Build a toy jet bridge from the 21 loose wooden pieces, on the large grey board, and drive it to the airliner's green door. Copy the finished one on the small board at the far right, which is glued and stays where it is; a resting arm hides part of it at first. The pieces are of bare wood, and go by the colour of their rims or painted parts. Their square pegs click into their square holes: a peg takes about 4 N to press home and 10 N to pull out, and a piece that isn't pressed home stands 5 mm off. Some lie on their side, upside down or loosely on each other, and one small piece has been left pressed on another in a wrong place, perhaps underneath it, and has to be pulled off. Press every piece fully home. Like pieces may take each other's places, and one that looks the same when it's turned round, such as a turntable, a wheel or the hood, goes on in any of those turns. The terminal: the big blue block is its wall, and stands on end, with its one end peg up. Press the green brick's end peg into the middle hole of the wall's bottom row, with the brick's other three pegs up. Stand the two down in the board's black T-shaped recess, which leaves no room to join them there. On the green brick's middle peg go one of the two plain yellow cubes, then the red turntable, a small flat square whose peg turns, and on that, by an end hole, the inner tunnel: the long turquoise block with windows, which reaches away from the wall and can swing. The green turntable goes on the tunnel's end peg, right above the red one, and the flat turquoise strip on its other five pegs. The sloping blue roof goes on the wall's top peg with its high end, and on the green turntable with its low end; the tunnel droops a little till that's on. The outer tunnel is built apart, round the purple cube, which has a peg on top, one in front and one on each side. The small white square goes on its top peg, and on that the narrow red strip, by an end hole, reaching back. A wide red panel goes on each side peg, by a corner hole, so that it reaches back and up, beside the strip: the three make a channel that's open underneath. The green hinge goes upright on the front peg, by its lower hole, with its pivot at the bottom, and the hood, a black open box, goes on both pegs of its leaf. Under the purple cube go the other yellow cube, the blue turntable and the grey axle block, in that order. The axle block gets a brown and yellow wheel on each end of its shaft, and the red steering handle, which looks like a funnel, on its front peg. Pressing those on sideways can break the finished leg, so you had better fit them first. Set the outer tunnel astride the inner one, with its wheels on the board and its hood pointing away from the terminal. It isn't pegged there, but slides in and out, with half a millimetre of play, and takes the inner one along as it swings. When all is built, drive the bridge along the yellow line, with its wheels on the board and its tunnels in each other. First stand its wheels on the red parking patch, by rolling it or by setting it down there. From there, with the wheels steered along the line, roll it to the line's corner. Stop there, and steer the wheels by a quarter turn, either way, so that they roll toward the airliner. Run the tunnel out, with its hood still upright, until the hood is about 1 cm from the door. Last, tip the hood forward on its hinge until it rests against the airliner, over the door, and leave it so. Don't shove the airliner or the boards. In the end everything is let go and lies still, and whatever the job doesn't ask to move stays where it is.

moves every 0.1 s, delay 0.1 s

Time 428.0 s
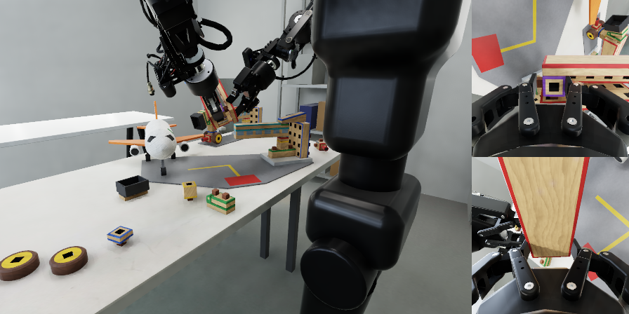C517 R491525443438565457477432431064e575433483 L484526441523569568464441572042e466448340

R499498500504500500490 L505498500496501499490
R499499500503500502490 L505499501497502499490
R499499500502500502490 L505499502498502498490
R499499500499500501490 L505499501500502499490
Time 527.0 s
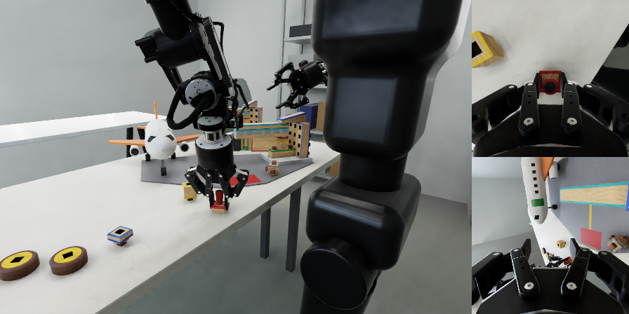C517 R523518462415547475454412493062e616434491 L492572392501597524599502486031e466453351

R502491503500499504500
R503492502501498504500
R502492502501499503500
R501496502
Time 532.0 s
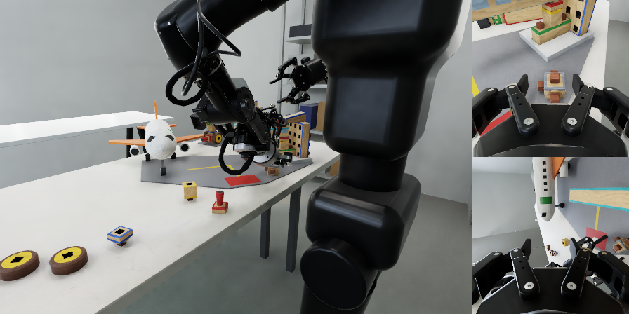C517 R523515462414542473459409491062e626439489 L530563449527551582595498469067e479484364

L502507504
L502505503e503508495
L501504503e503508494
L500507502
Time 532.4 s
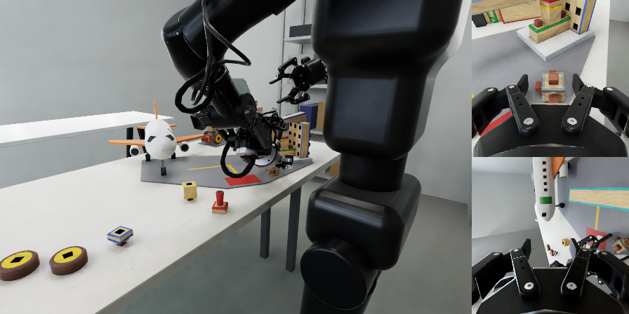C517 R523515462414542473459409491062e626439489 L531564450528550582595498469067e481487365

L499508502
L502504502
L501501501500500500460
L500500500500500500460
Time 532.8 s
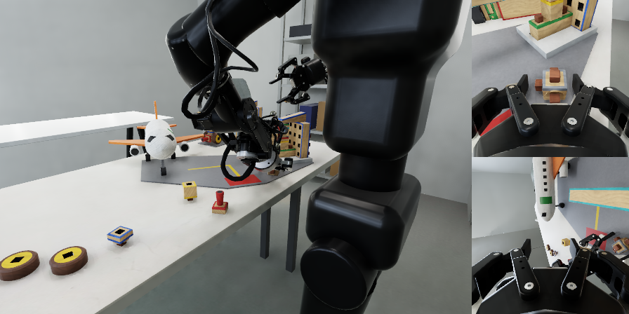C517 R523515462414542473459409491062e626439489 L531566451527551582595498469056e483489364

L499501500500500500460
L499501500500500500460
L500500500500500500460
L500500500499500500460
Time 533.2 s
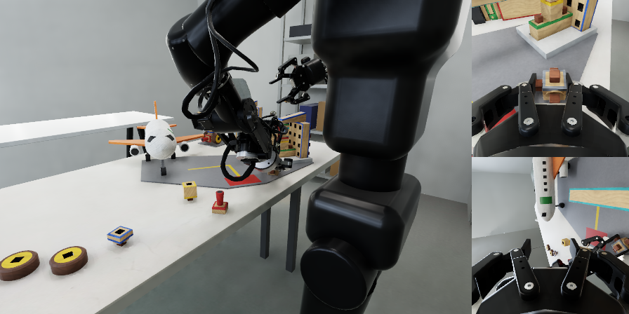C517 R523515462414542473459409491062e626439489 L531566451527550582595498469043e483489364

hold
hold
hold
hold
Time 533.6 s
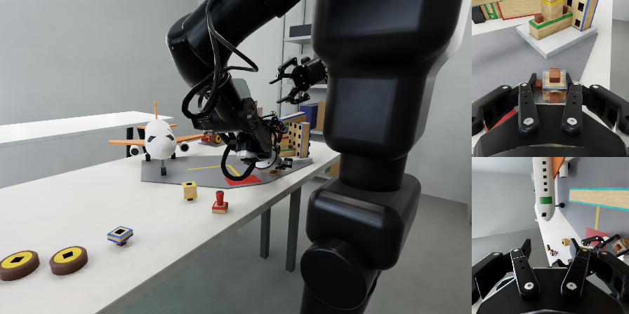C517 R523515462414542473459409491062e626439489 L531566451528551581595498469043e481487364

L499485500
L499470500500499499490
L497474502
L493476506500495496490
L489471511499490491490
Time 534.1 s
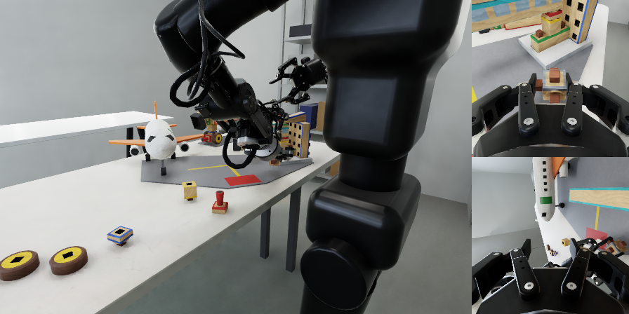C517 R523515462414542473459409491062e626439489 L531557451527551582596495472043e478483363

L492477509500493494490
L491479508500493493490
L488473511499490490490
L490479509500493494490
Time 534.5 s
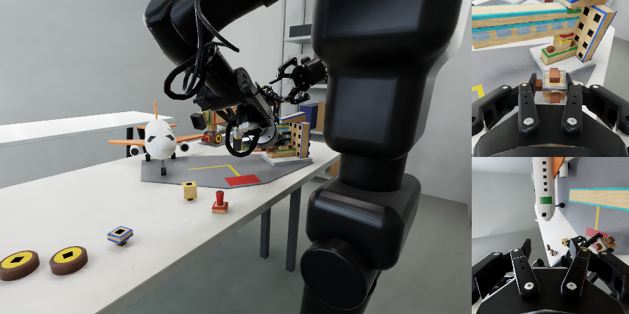C517 R523515462414542473459409491062e626439489 L526545457522549585597481486043e475480361

L490479507501494494490e496497491
L487473509500492490490e494496489
L488476508500493492490
L488476507501494493490
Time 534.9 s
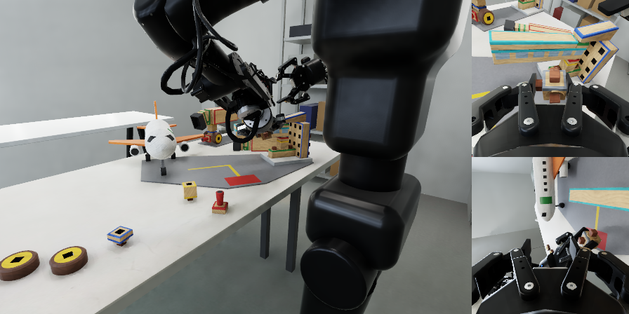C517 R523515462414542473459409491062e626439489 L522537460520547586596472494043e474478358

R500501500 L486471508501493492490
L485470509502493492490
R495503498 L487473506502495494490
R491504497 L488477504501496495490
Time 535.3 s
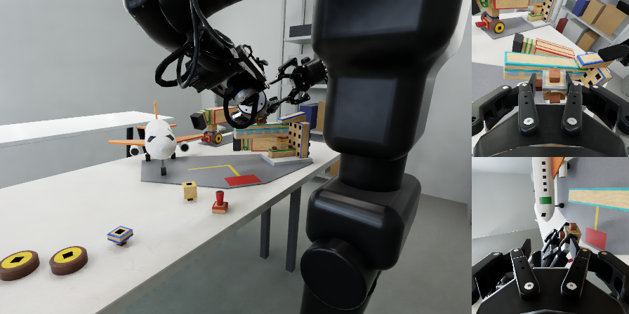C517 R523515462414542473458410491062e625439490 L517527462517544588592461501043e472475356

R490504496 L489480504501496496490
R492503496 L491484504501497497490
R494503497 L494489502501498498490
R493503497 L496494501
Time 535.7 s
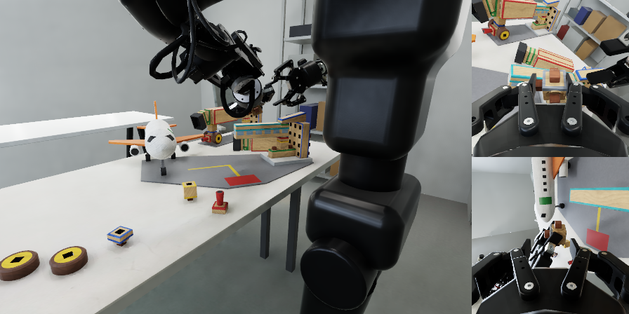C517 R520517461414542473458410491062e622441491 L514520464516542589590457505043e470473354

R492503498e496507502 L498498501
R493503497e496507502 L499499501
R494504497
R493504497
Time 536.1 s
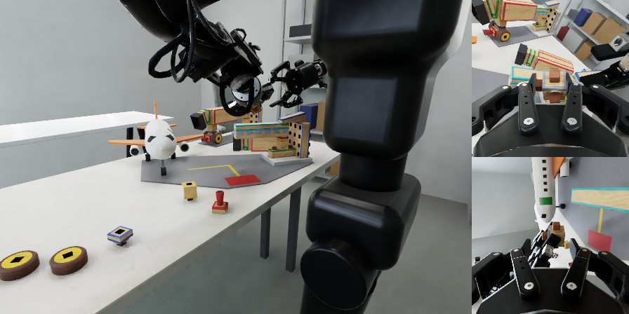C517 R517518460414542473459409491062e620443492 L514520464516542589590456505043e470472354

R493504497
R495503498
R498502498
hold
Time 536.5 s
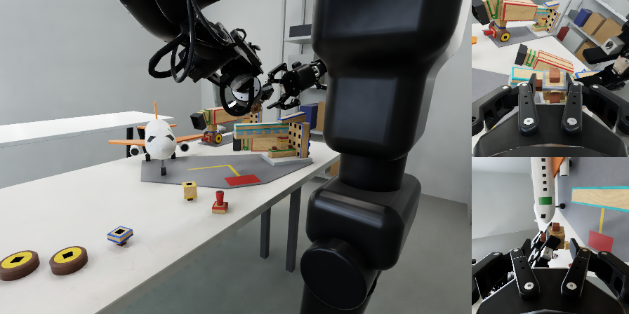C517 R515519460414542473458409491062e617444493 L514520464516542590590456505043e470472354

hold
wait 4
R493503498
R487506496
R487506494
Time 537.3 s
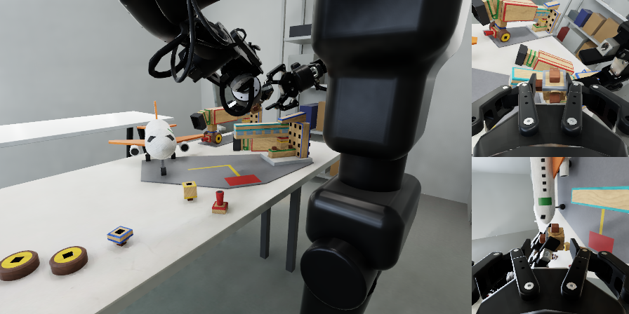C517 R512520459413542473459409491062e614445493 L513520464515542590590456505043e470472354

R490506495
R492505497
R493504497
R493504498
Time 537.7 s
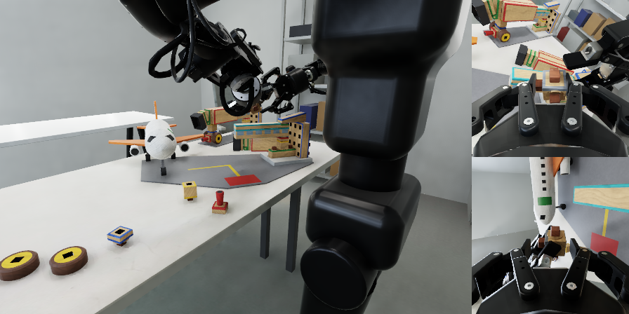C517 R509522458414542473459409491062e610447494 L513520464515542590590456505043e470472354

R495502498
R496502498
R495503498
R494504498
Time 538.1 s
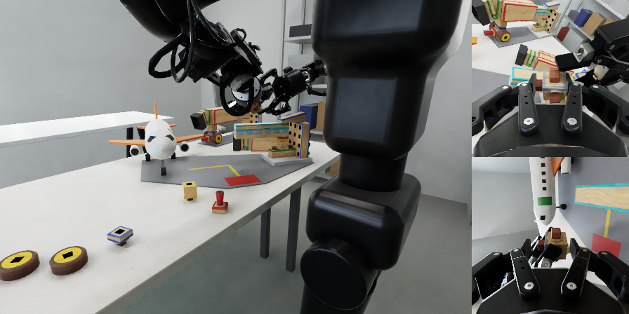C517 R507523457414542473459409491062e608449494 L513520464515542590590456505043e470472354

R496502499500500500460
R499500500500500500460
R500500500500500500460
R500499500500500500460
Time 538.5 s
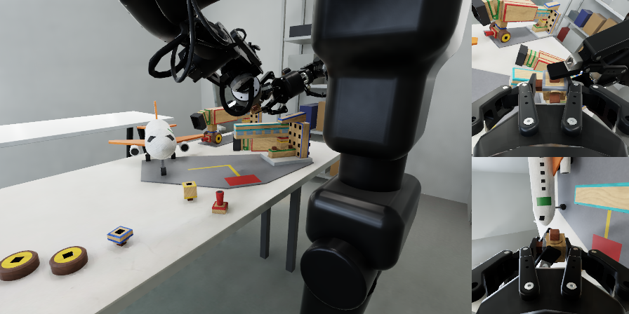C517 R506524457414542473458410491043e607449494 L513520464515542590590456505043e470472354

R500499500500500500460
R500499500500500500460
hold
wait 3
L500500499500500500514
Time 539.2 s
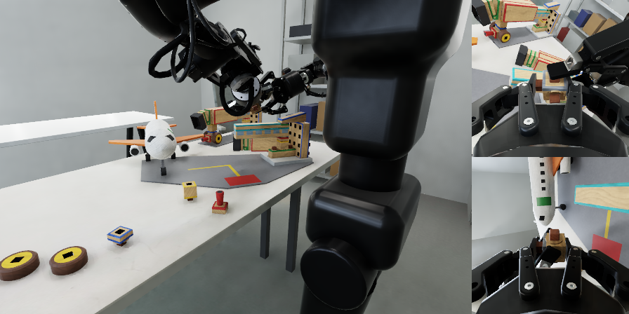C517 R506524457414543473458410491043e607449494 L513520464515541590590456505043e470472353

L500499500500500500514
L497493486500500500512
L494488473
L493490476
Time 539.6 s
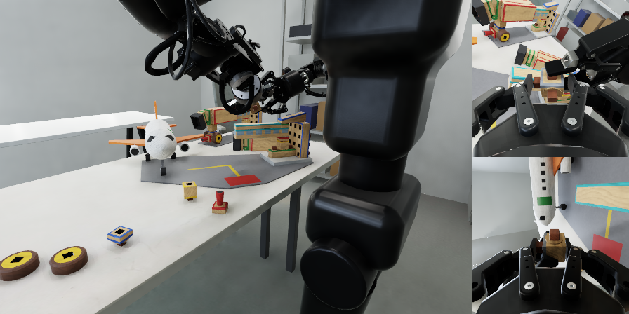C517 R506523457414542473458409491043e607449494 L513517459516541590590456504055e469471349

L488499476502498501500
L483505471505497502500
L481510469504495503500
R499501496495502499490 L481514471503495504500
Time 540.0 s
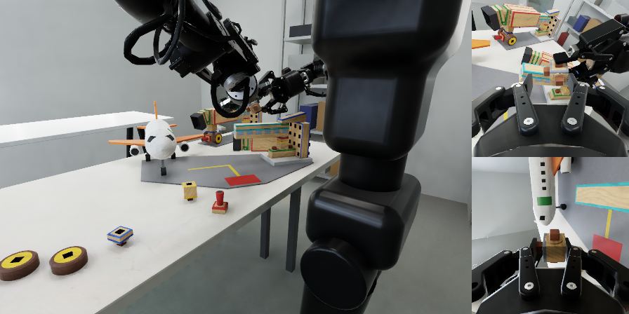C517 R506523457414542473458409491043e607450494 L507517449511536592591459505055e468469339

R497502493489503498490 L482518472504496505500
R497502489488502498490 L481520472503496505500
R496502490488502498490 L483521471501497505500
R496501490487503498490 L484520471501498506500
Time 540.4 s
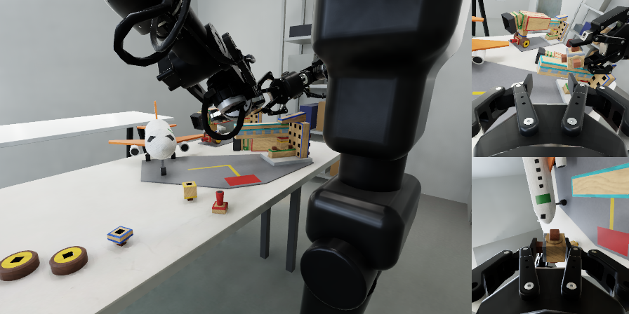C517 R505524454414540470456411508043e606452494 L501523438505532595594466507055e470470330

R496501491488503498490e501512500 L485521471501498506500e509507475
R497501491488503498490e502513500 L487521470500499506500e511507474
R497502491487504498490 L487522468499500506500
R497502491488503498490 L487521470498500507500
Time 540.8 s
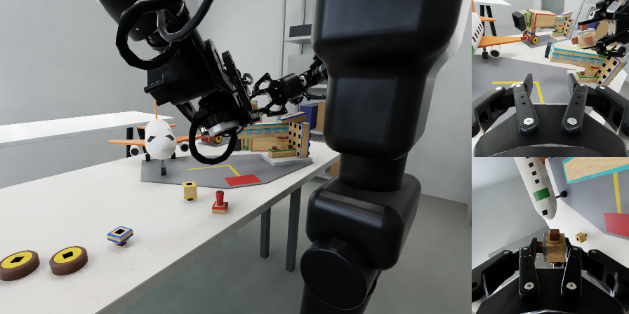C517 R504524450413537468454415526043e606456494 L496531427502531595596474506055e473472321

R497500491488503499490 L489521469497501507500
R496500492488504499490 L491520468497502506500e510500479
R497501491488503498490 L492520469496503506500e511501478
R497500491488503498490 L492521468495503506500
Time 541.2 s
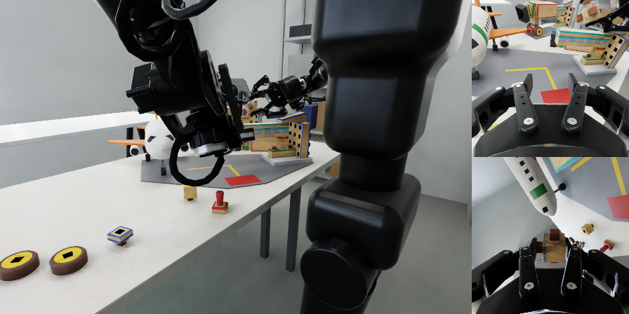C517 R503524447412533466454422542043e605459494 L493538415502534594599484503055e475471315

R497500493487504498490 L494521467495504506500
R497500493488504499490e502514498 L494520468495504506500
R496500493488504499490e503514498 L496520467494505505500
R497500492487504498490 L497519467493506505500e509497485
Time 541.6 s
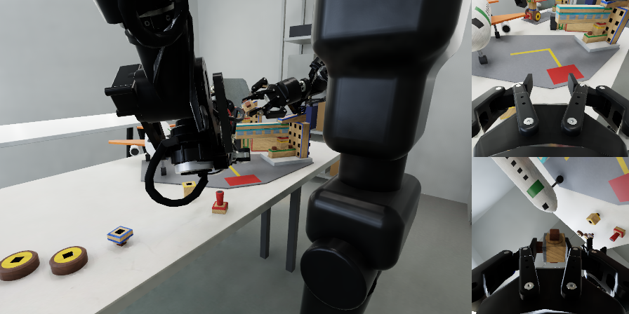C517 R501523445410528466456431558043e605463493 L491547403506541591600492497055e478470310

R497500493488503498490 L497519468493506504500e510498485
R497500493488503499490 L497520471494504503500
R497500494489504499490 L499520477495504502500
R498500495490504499490 L499516483497503502500
